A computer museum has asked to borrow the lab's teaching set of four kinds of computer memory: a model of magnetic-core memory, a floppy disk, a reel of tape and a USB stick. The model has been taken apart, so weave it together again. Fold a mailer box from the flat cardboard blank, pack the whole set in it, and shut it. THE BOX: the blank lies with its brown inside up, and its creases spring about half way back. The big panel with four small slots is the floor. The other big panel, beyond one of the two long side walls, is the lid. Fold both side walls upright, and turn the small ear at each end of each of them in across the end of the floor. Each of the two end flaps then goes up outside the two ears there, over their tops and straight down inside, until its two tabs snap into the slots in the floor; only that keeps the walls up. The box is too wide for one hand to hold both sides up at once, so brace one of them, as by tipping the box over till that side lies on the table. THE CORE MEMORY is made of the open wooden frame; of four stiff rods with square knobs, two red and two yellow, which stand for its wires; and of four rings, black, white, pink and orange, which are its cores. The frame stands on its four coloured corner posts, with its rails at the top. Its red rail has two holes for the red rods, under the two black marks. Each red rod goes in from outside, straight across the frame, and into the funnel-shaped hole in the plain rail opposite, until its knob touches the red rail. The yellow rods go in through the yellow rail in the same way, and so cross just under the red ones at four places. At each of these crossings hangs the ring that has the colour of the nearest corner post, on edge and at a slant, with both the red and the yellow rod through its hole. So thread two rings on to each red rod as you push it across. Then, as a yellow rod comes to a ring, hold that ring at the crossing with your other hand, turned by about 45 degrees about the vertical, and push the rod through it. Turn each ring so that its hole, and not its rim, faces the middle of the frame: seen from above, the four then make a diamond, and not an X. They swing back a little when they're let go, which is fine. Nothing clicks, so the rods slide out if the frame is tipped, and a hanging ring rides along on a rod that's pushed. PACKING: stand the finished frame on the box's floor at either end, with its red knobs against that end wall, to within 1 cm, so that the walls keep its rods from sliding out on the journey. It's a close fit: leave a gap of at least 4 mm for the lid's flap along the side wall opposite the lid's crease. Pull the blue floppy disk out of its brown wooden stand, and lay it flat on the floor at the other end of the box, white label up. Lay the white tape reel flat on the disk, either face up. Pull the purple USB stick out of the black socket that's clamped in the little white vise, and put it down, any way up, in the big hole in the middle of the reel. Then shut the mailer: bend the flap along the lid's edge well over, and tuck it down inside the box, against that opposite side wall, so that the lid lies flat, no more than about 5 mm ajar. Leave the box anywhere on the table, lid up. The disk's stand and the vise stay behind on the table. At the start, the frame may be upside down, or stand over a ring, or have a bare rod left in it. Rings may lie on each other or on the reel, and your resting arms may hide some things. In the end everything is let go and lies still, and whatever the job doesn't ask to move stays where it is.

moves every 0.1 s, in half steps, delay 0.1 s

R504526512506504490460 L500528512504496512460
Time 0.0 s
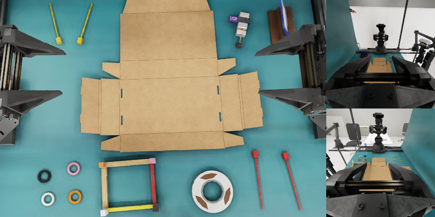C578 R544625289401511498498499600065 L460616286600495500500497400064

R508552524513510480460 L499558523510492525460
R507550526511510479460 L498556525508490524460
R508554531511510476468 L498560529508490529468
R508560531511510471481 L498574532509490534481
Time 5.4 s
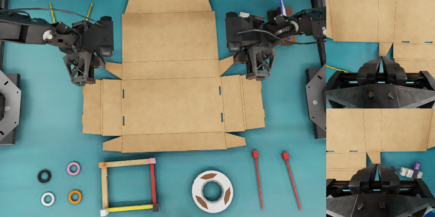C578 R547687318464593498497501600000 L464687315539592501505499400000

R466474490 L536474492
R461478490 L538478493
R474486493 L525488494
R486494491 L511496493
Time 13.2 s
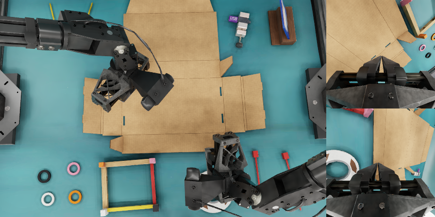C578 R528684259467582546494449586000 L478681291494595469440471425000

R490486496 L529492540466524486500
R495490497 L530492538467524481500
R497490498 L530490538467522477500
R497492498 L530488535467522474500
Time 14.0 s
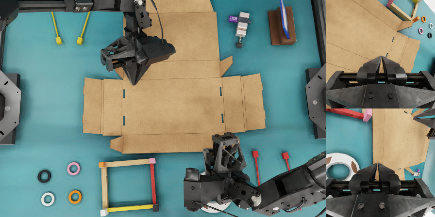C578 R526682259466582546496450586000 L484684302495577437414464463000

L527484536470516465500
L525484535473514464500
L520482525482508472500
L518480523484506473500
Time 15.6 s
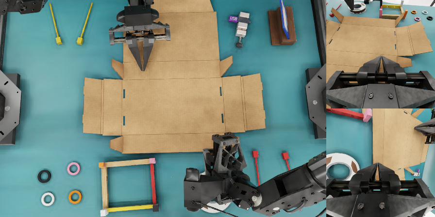C578 R526682259466582546496450586000 L489686312505553415400496491000

L509476508500498493500
L509480508502498494500
L506484509502498494500
L504486505
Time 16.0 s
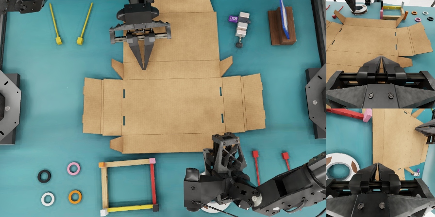C578 R526682259466582546496450586000 L490685312507552415400498491000

L503490502
L503494499
hold
hold
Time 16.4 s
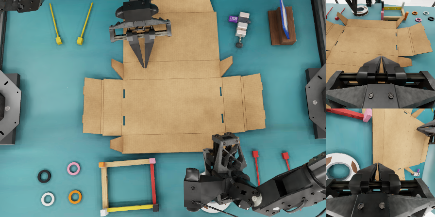C578 R526682259466582546496450586000 L490684313508552415400500490000

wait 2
R499508502500500500530 L497512501500502500540
R497516501500500500530 L495526504500504500540
R496522502500500500521 L496534502500502500540
R498530506501500498505 L494540501501502503526
R500534507 L494540501500500504513
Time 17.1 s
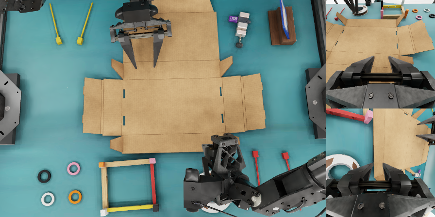C578 R525682258464582545496451587029 L490685313508553415400502492047

R501536510 L493538500498500503505
R501538513505502496500 L496534500
R501540513505502496500 L496534500
R503532521 L496528500
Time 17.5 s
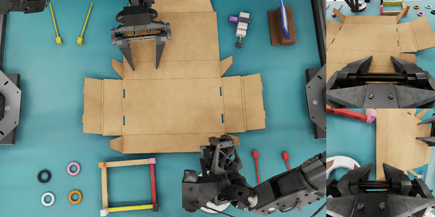C578 R525686258464582545496451587030 L490689313508553416400502492056

R502524527 L494520501
R504520535 L494516501
R504516543 L494516501
R505512541 L496516500
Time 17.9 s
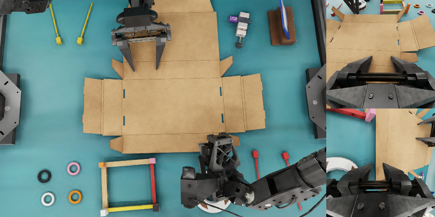C578 R524688260464582545495450587030 L490690313508553415400502492056

R504506538 L494516501
R503500528 L496516500
R504498531 L496514500
R502498534 L496514500
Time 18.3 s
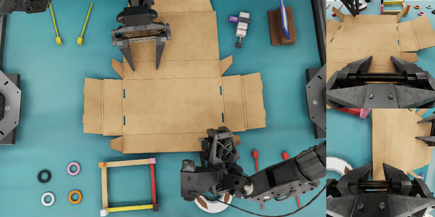C578 R525689263464582545495450587030 L490690314509552415400502491056

R500498538 L497512498
R501498539 L495514497
R503500533 L495514497
R503502528 L496514495
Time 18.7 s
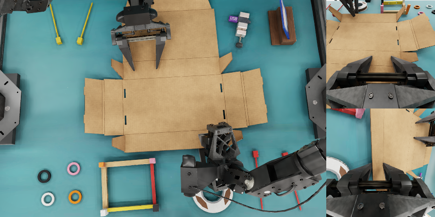C578 R524688265464582545495450587031 L490690314509552415400502491056

R502504523 L495512497
R502504523 L495512497
R502504523 L495512497
R503504521 L496514495
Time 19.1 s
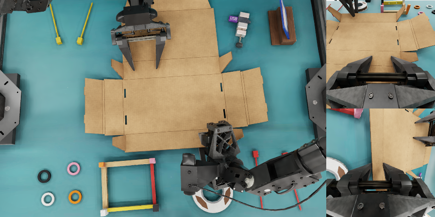C578 R524688266464582545495450587031 L490690314509552415400502491056

R502504515 L498512496
R502502508 L496512495
R501502506 L496512495
L496512495
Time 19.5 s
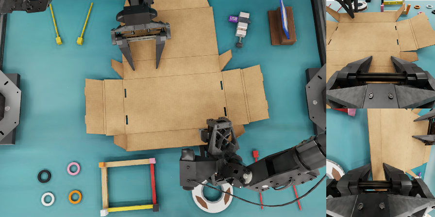C578 R524688268465582546496450586031 L490690314509552415400502491056

L496512495
L496512495
R500500500500500500470 L496512495
R502500501500500500470 L496512495
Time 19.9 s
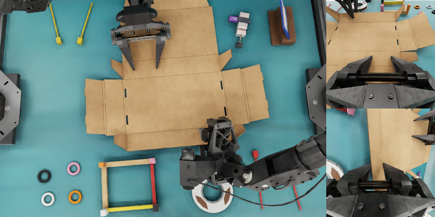C578 R525688268466582546496450586024 L490690314509552415400502491056

R502500501500500500483 L496512495
R504504493 L496512495
R505506492 L494514494
R505506492 L496512495
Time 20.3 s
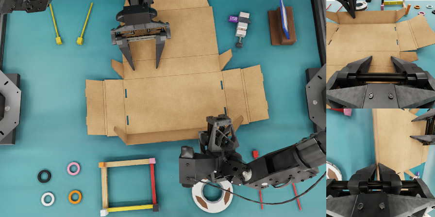C578 R524687270465581547496449586003 L490690314509551415400502490056

R504506493 L496512495
R504506493 L496512495
R506506494 L496512495
R506506494 L496512495
R506506494 L496512495
R506506494 L494514494
R506506494 L496512495
R506506494 L496512495
R504486498482500498498 L496512491
R502466501467500496498 L496512488
R500450500457500497498 L494510484
R497446501454502497498 L494510480
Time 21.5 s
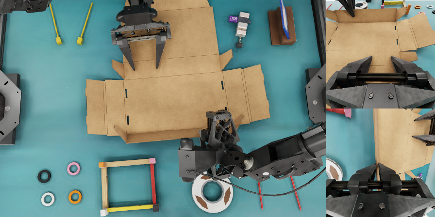C578 R524684270467587537494459591003 L490690314510551415401502490056

R498448496453502499498 L495508471
R500452493454502497498 L494508465
R499454490453502499498 L495508459500506504500
R496454491453502499498 L495508456500506504500
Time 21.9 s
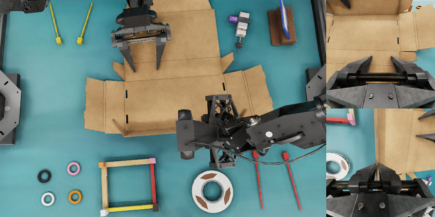C578 R524677271469594516493481598003 L491690313511552415401502489056

R496456495453502499498 L495506456500504504500
R492456497453504499498 L494506458
R491456499453504499498 L492506457500506504500
R487456501453504499498 L492506457500506504500
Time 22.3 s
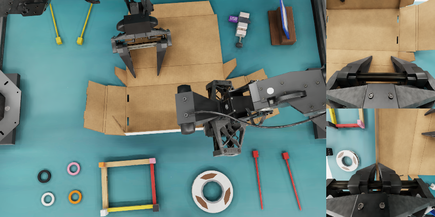C578 R525670271473595487493511599003 L491690308511552415401502489056

R487456506452504498498 L492506457501506503500
R486456508452504498498 L494506458
R484458514453502499499 L493506462
R485462519453500499499 L492506464498504503500
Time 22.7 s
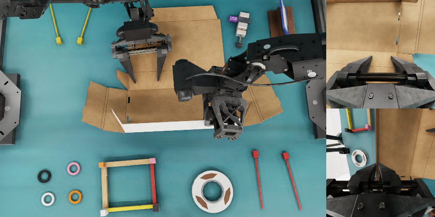C578 R525664273475589462495538592003 L491690305510553416401502489056

R486468526453502499499 L492506471500504504500
R483470530453502499499 L493506474500506504500
R483472534454500497499 L492506476500506504500
R484474540453500496499 L492506476500506504500
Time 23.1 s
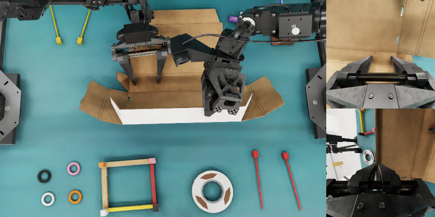C578 R524659278476576440497562579003 L491690304511552416401502489056

R484474547452500498499 L492508476500504504500
R485476554453500499499 L492506476500504504500
R484480559455500500499 L492506476500506504500
R485484561456500498499 L492506476498506503500
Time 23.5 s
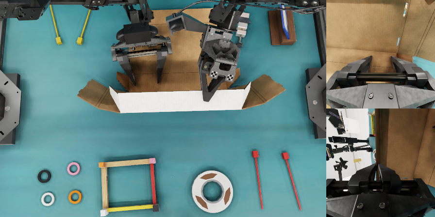C578 R523655284478560423500579561003 L491690304511553416401502489056

R485490561458500499499 L492506476498506503500
R484494559462502500499 L492508476500506504500
R485498550468502501499 L493508477500504504500
R486502541477502502499 L492508479500504504500
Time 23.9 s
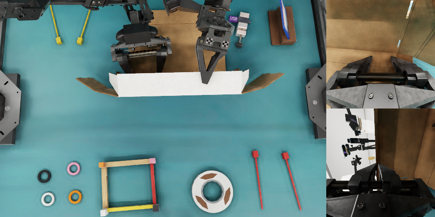C578 R523653294480536409502593537003 L491690303510553416401502489056

R486506534482502503498 L492508479500504504500
R485506528486502503498 L492508479500504504500
R486508526489502502498 L494508480500504504500
R485508524489502502498 L495508478498504503500
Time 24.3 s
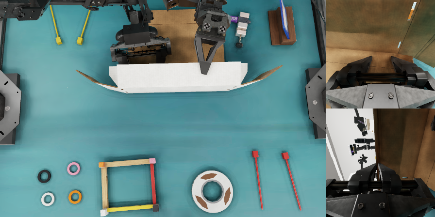C578 R522653298481526405503597526003 L491690303510553416401502489056

R485508524489504502498 L494508480498504503500
R487506525491504504498 L495506478
R488504519493502503498 L494506484
R488504511 L495506485
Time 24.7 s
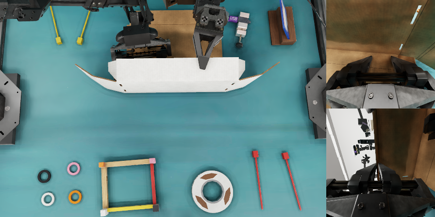C578 R522654301480520404504598520003 L491690302510552415401502490056

R489502507 L495506485
R490502505 L495506485
R490502505 L494508484
R490502505 L495506485
R490502505 L495506485
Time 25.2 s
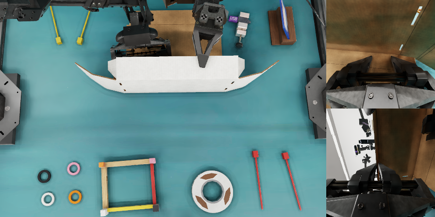C578 R522654302480519404504598518003 L491690302510552415401502490056

R491502504 L495506485
R491502504 L495508485
R491502504 L495506485
R494506506494502501498 L493480496
R497510505487500501498 L492452509498500503500
R497508505490500501498 L495452508
R500508507490500501498 L482444524497496498500
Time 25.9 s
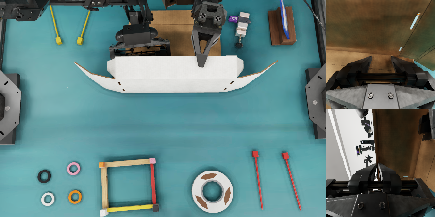C578 R521654302479514403504599514003 L490688302508552415400500491056

R501510506490498501498 L469440542495492497500
R504510505488498500498 L462440549495488497500
R502510504493498500498 L442456539494488498500
R502510504 L427472522494490498500
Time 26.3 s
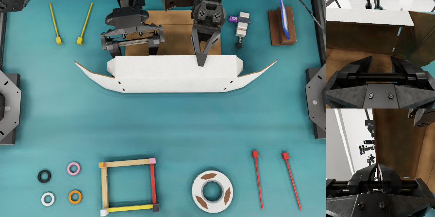C578 R521655303479508402504600507003 L485680308512550414401501487056

R503508502 L415480510494490498500
R502508501 L434482508494492498500
R502508501 L434488510494490498500
R502508501 L427490511494492498500
